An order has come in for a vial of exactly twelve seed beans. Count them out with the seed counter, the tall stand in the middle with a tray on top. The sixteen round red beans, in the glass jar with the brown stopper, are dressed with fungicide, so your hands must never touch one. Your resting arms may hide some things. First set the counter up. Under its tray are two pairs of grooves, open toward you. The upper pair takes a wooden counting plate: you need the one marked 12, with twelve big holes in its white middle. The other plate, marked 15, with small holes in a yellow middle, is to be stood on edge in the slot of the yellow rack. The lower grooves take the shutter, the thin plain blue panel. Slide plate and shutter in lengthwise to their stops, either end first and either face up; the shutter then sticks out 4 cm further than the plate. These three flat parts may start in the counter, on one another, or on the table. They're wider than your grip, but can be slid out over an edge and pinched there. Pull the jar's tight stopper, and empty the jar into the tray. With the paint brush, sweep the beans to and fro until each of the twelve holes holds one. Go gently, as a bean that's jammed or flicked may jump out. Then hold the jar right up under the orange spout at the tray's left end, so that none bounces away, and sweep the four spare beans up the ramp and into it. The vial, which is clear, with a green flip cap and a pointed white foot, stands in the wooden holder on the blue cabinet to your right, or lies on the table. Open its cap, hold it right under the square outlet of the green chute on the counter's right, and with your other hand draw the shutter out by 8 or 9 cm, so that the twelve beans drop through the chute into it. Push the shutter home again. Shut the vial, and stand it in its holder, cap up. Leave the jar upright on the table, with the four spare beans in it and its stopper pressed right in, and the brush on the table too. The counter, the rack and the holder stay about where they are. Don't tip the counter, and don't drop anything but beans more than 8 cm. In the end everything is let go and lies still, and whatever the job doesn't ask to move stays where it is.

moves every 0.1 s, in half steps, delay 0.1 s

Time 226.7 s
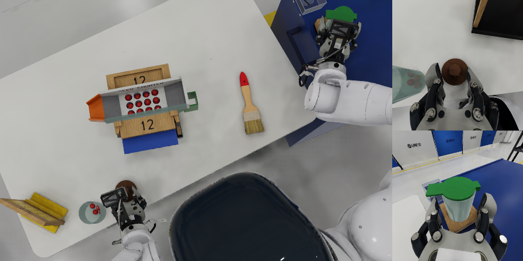C579 R605768386525511596597500475090e631702296 L447815270471557577593500536050e423736171

R499498506 L498504504
hold
hold
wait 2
R500500500500500500460 L500500500500500500460
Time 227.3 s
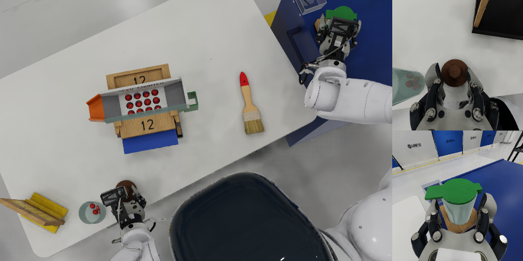C579 R605768386525511596597500475090e631702296 L447816271471557577593500536050e423736172

R500500500500500500460 L500500500500500500460
R500500500500500500460 L500500500500500500462
R500500500500500500460 L500500500500500500472
R500500500500500500460 L500500500500500500473
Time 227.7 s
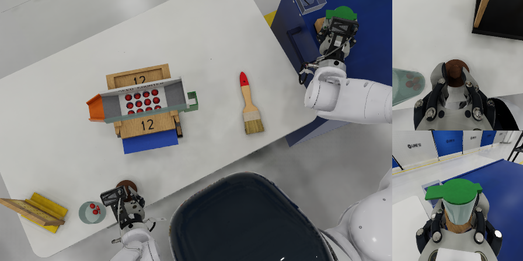C579 R605768386525511596597500475063e631702296 L447816271471557577593500536028e423736171

R500500500500500500460 L500500500500500500473
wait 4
R500474500 L497460496
R500446500 L495418493498502499490
R491426491504496502490 L483396484500510500490
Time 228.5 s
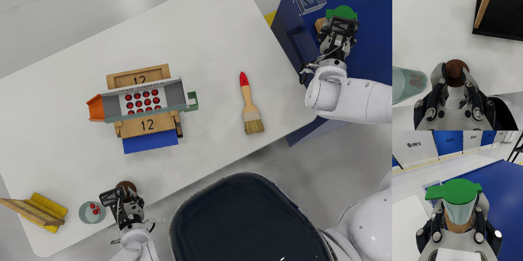C579 R605763386525512596597499475063e634701294 L447809270471559576594500535028e421731169

R479422480504492502490 L473400474500514500490
R463454462502488501490 L459428462500512500490
R452486454501484503490 L457450461502512501490e493426433
R448506449499482502490 L452476454499510502490e500436436
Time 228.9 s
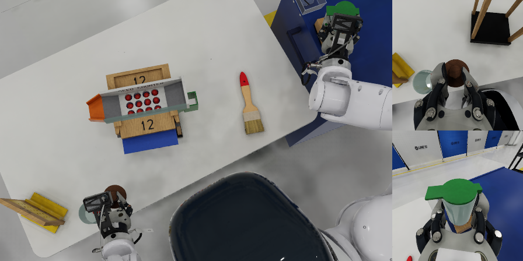C579 R597754380516510598599500484063e640699287 L440794264480558579597499526028e416715159

R450508449500482500490 L452486454500508500490
R449508448500482500490 L449492455501508503490
R450508446498482499490 L448494454503508504490
R450508446500480500490 L447498451501508503490
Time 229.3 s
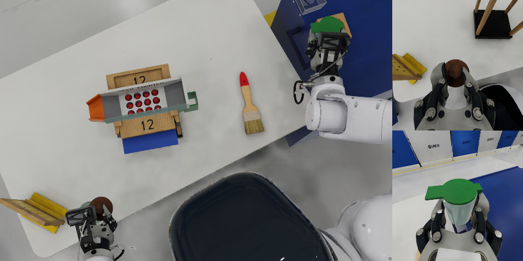C579 R587755370503511599600500497063e641699286 L431791255485557581598499519028e416704150

R450508449500478500490 L448502449499508502490
R450510449500478500490 L467500469
R451510447500476500490 L486502488
R450510446498474499490
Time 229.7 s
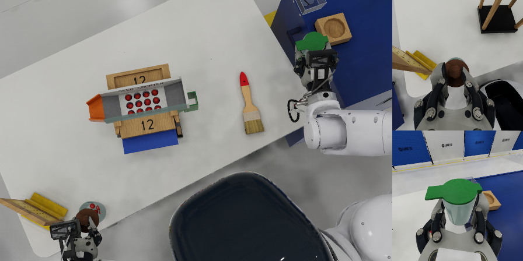C579 R576756360486510599599500514063e643700284 L425792249488557581599500515028e418698145

R452510445497474501490
R451508447499472502490
R452510445500470500490
R454510446498470499490
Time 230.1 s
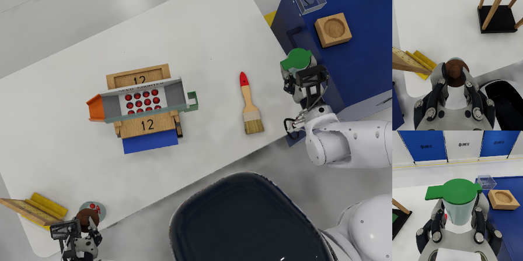C579 R565758349465510593594500535063e644700281 L425792249488557581599500515028e418698146

R454512446498468499490
R454510446500466500490
R454510446498466499490
R456510447498464499490
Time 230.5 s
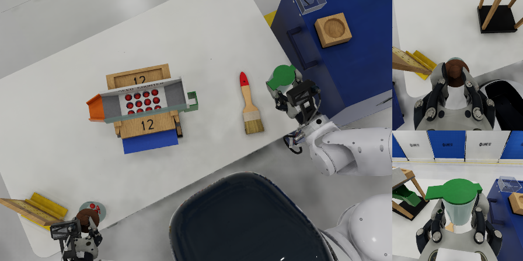C579 R554760338443511582582499557063e646699279 L425792249488557581599500515028e418698145

R455508449499464502490
R457508450500464500490
R453508448500464500490
R455508449500464500490
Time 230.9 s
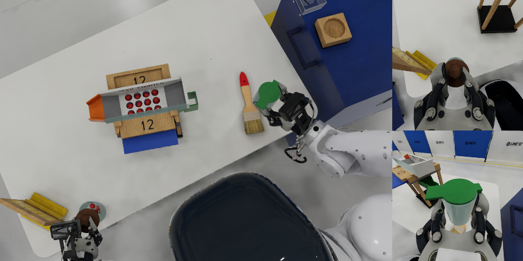C579 R544761327423511563564500577063e646699278 L425792249488557581599500515028e418698145

R453508448500462500490
R454508450502464501490
R452508449502464501490
R451508447500462500490
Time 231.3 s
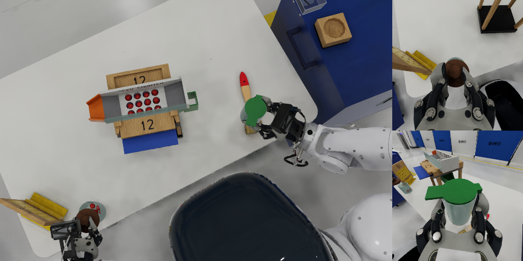C579 R534763316409511540540500592063e644700281 L425792249488557581599500515028e418698145

R451508447500462500490
R450506449502462501490
R450506449502462501490e477518526
R450506449500462500490e476522524
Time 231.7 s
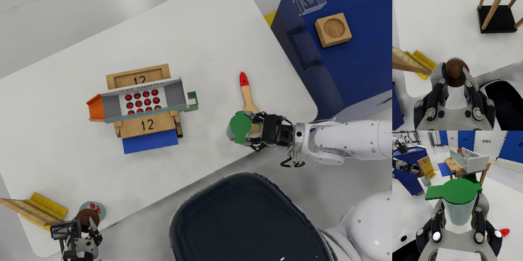C579 R524765305401511513513500599063e639702288 L425792249488557581599500515028e418698146

R453508448500464500490
R456506451500466500490
R461504459500472500490
R470502468502476501490
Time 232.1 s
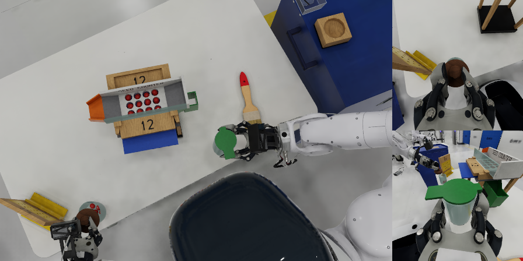C579 R515767295401512489489500599063e634705293 L425792249488557581599500515028e418698146

R483500482502486501490
R484500487500490500490
R484500483499488502490
R484500483499488502490
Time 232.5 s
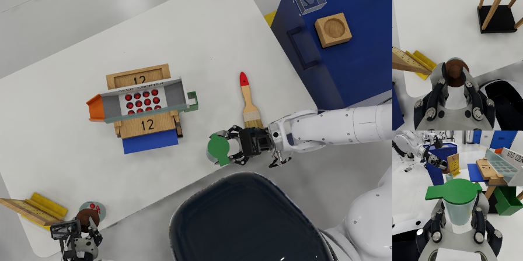C579 R512767291403512479479500598063e630707296 L425792249488557581599500515028e418698146

R488500489500490500490
R488498489502492501490
R490498490502492501490
R490500488499492502490
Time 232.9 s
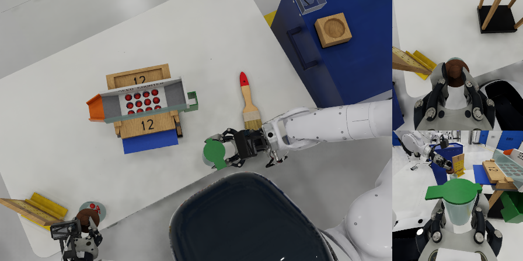C579 R509768288404512473473500596063e627708299 L425792249488557581599500515028e418698146

R490500490499492502490
R493498492
R497496496
hold
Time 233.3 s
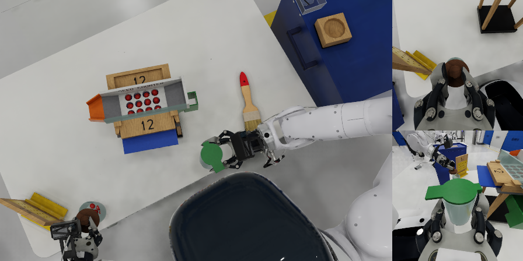C579 R508768287405512470470500595063e625708300 L425792249488557581599500515028e417698146

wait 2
L497506514
L494514528
L491518529
L491518525
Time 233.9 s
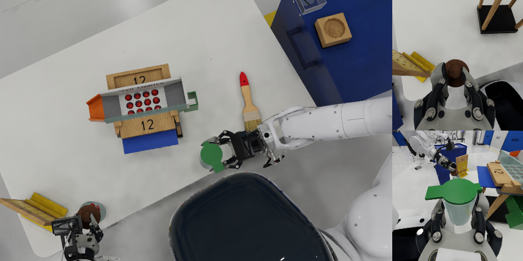C579 R508768287405511470470500595063e625708300 L425794253488557581599499515028e417701148

L492520514
L494520506
L495518502
L496518498
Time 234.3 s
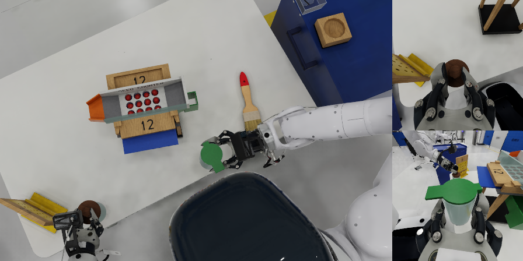C579 R508768287405511470470500595063e625708300 L424798255488557581599499515028e416705150

L496514498
L498516499
L499518497
L498522495
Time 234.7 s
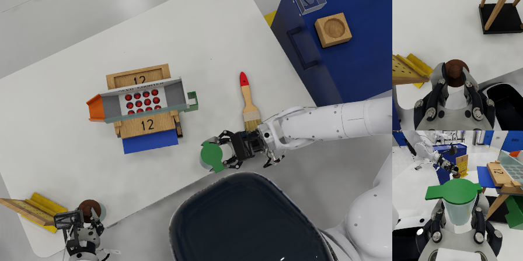C579 R508768287405511470470500595063e625708300 L424799256488556582599500515028e416707151

L497520489
L498510495
L500506496
L500506496
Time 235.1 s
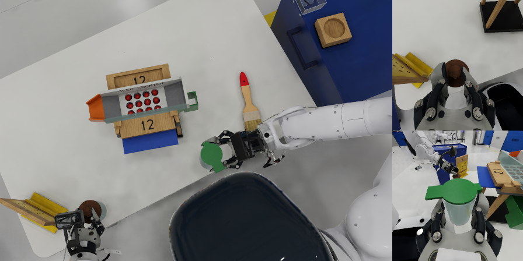C579 R508768287405511470470500595063e625708300 L424801255488556582599500515028e416707152

L500508496
L500508496
L500506496
L500506496
L500506496
L500506496
L500506496
L500506496
L500506496
L500506496
L500506496
L500506496498500499523
L500506496498500499523
L498506495497500501519
L497508494497498501505
L497508494
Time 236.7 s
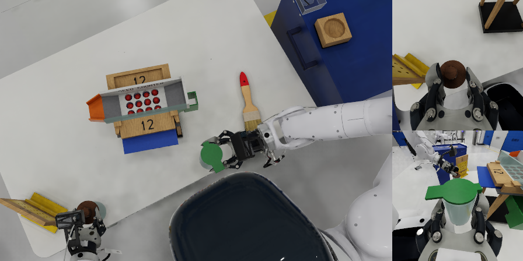C579 R508768287405511470470500595063e625708300 L424801255488556582599500515049e416708152

L498508495
L497508494
L497508494
L498508492
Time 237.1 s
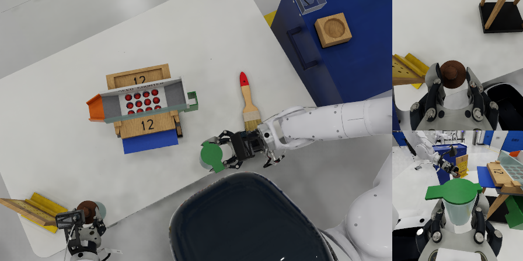C579 R508768287405511470470500595063e625708300 L424801256488556582599500515049e416706150

L504470466499500502500
L513432441501502503500
L531428462510512512500
L550446491516520522500
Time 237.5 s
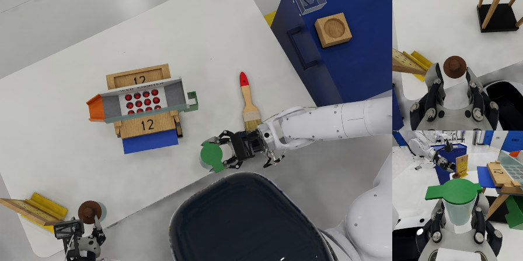C579 R508768287405511470470500595063e625708300 L427791249489553584599504511049e417700147

L556466505517522523500
L555476511518522521500
L555478516520524522500
L555478516520524522500
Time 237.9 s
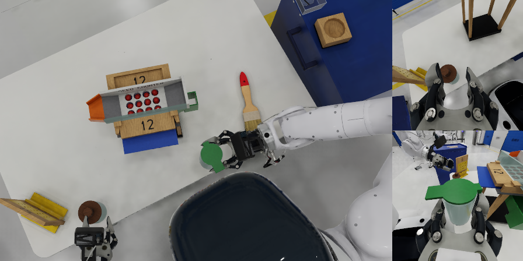C579 R508768287405511470470500595063e625708300 L439784251496539592598521496049e417700146

L551480516519522524500
L551480516519522524500
L551478516517522523500
L551478516517522523500
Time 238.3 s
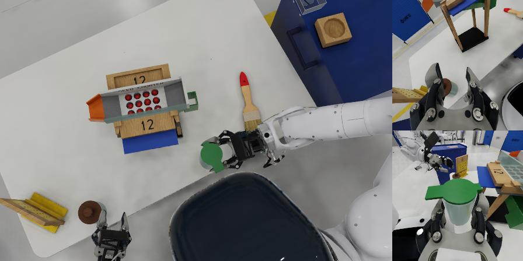C579 R508768287405511470470500595063e625708300 L450779254506526596590540484049e417705148

L551478516520522522500
L550478517520522522500
L548480517519522524500
L550478517519522524500
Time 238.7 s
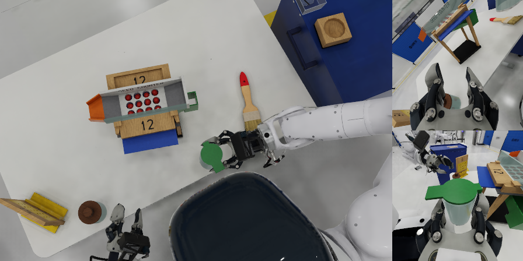C579 R508768287405511470470500595063e625708300 L462774258519514597579557476049e417710151

L549478519519520524500
L549476519519520524500
L547476518519522524500e504522505
L547476518519522524500e504522505
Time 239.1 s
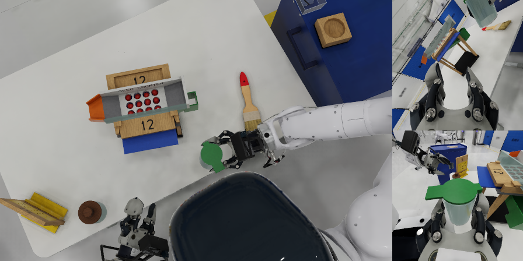C579 R508768287405511470470500595063e625708300 L473769261534505594563573473049e417714154

L547478518519520524500
L550476517519522524500
L548474521521522525500
L545474522521522525500
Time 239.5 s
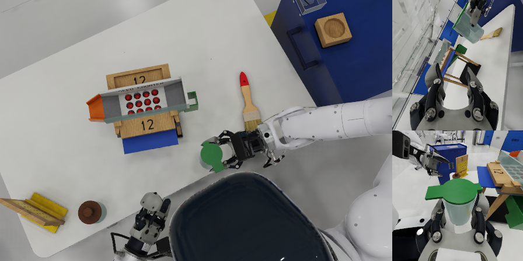C579 R508768287405511470470500595063e625708300 L484765264549500587545586476049e417718157

L548474521522522523500
L548474521522522523500
L548474521519522524500
L548474521521522525500
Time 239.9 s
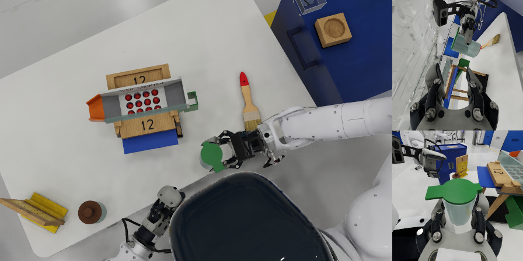C579 R508768287405511470470500595063e625708300 L495761267563498578525595482049e417721162

L544472519520520522500
L538476518517516518500
L528480515515514515500
L516488508507508508500
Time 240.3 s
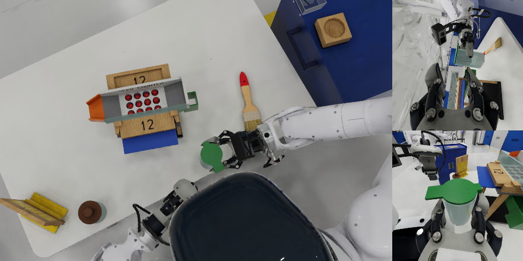C579 R508768287405511470470500595063e625708300 L504756269573498568511599492049e416723167

L511492508505506507500
L514490508507506508500
L514488508507506508500e503510506
L512490507507506508500e503510506
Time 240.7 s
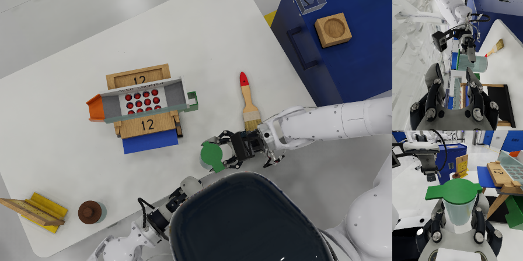C579 R508768287405511470470500595063e625708300 L506755271576500565505600495049e416724170

L512490507506506506500
L512490507506506506500
L510492507506506506500
L506494506504504505500
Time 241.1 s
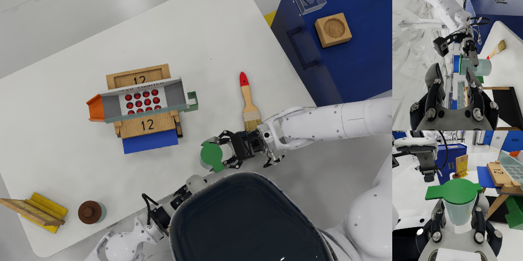C579 R508768287405511470470500595063e625708300 L509754271579500561501600499049e417726171

L500498504
L498498504
L498498504
L498498504
L496498503
hold
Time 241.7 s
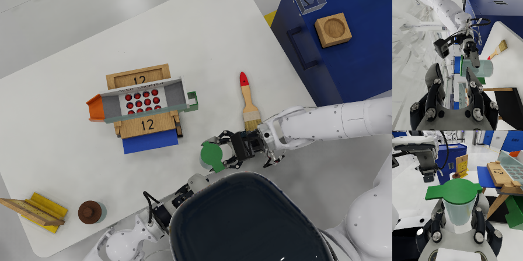C579 R508768287405511470470500595063e625708300 L510753272579500561500600500049e417726173

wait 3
L515502515
L530504529
L533500531
L532498526
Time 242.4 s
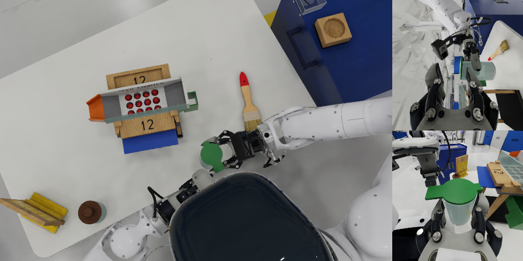C579 R508768287405511470470500595063e625708300 L514754276579501561500600499049e418729176

L524492519
L518486514
L507480508
L503472504
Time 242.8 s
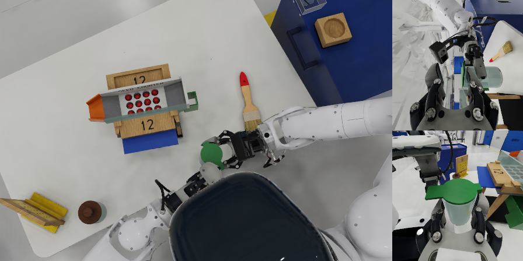C579 R508768287405511470470500595063e625708300 L517752279579501561499600499049e419731180

L497464510
L494460515
L491458520
L490460522
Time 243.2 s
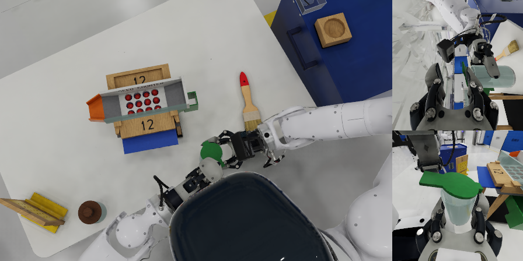C579 R508768287405511470470500595063e625708300 L516745281579501561500600499049e418729182

L488464527
L486468531
L481474535
L480480537e503506515
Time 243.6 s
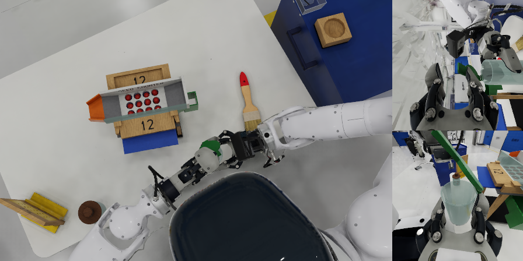C579 R508768287405511470470500595063e625708300 L513739287579501561500600499049e417728185

L482488538e505508516
L483492536
L481496535
L481496535
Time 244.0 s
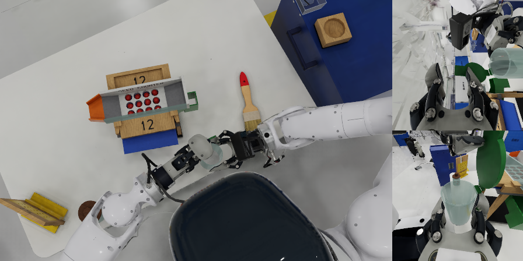C579 R508768287405511470470500595063e625708300 L509738294580500561500600500049e418728187

L481498510
L484498487
L486500479
L494500486
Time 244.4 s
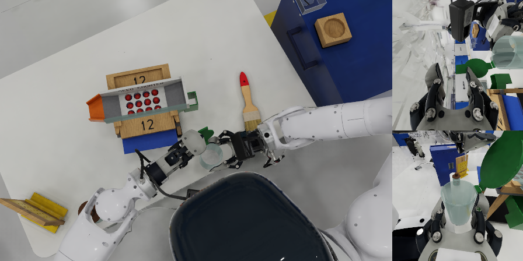C579 R508768287405511470470500595063e625708300 L506737294579501561499600500049e417727187

L495500488
L496498486
L494498486
L494498486
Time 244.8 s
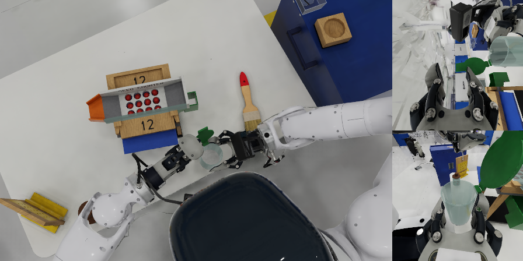C579 R508768287405511470470500595063e625708300 L504737292579501561499600500049e416726184

L494498486
L496500486
L498500492
hold
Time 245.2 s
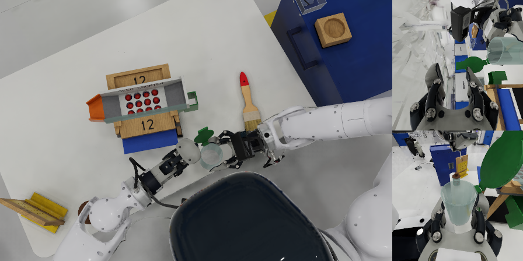C579 R508768287405511470470500595063e625708300 L503737290579501561499600500049e416725182

hold
hold
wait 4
R503516524500512500490 L485514494500498500490
R507532551501524498490 L467528489500496500490
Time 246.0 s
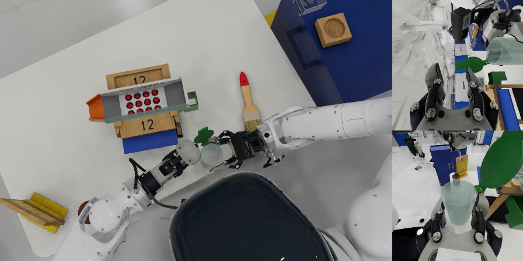C579 R508768288404511473473500596063e625709300 L503737289579500561500600500047e416725181

R511542560499528497490 L456540490497494501493
R510542558498528499490 L456544490497492501500
R508542557500526500490 L456542488499494502500
R508542557500526500490 L457544486497494501500
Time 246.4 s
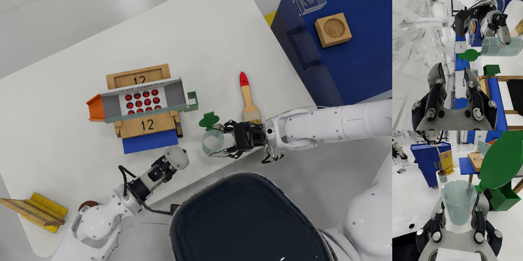C579 R510777301401512493493500600063e624712299 L494744287577500564500600500040e415724176

R507540558500528500490 L454544489497494501500
R508540557498528499490 L456544488497494501500
R508540557500526500490 L456544490499494502500
R508540557500526500490 L456542488499494502500
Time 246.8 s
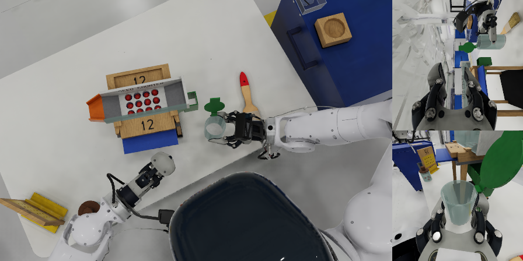C579 R512784313402512513513500599063e622716299 L486752284574500567500600501040e415723172

R508540557500528500490e489532494 L455544494497492501500
R508540557500528500490e489534492 L455544499498490499500
R505540559500530500490 L457544504498490499500
R501540557500530500490 L460544508497490501500
